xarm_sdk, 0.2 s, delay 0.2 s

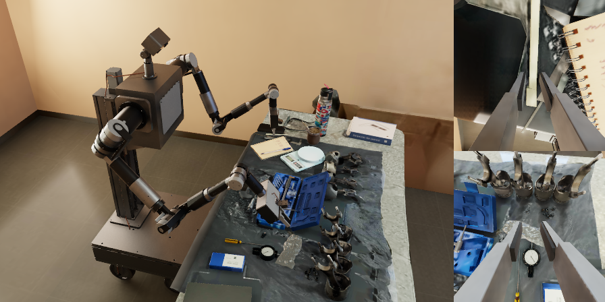R 767 -373 195, 62 9 -78, 14 -99 -1, 22. L 559 529 17, 8 2 -100, 25 -97 0, 17. Base. Head 0 43. Camera 862 -1538 1304, -23 79 -56, 96 28 0
right.set_servo_cartesian([767.4, -373.2, 194.8, -179.5, -38.6, 7.7])
right.set_gripper_position(233)
left.set_servo_cartesian([558.9, 529.1, 16.7, -180.0, -4.9, 14.7])
left.set_gripper_position(178)
base.move(0.0, 0.0, 0.0)
head.move(0.0, 43.0)

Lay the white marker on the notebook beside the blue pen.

right.set_servo_cartesian([767.4, -373.4, 194.9, -179.5, -38.6, 7.7])
right.set_gripper_position(231)
left.set_servo_cartesian([559.8, 529.6, 13.1, -180.0, -5.1, 14.7])
left.set_gripper_position(163)
head.move(0.0, 42.9)
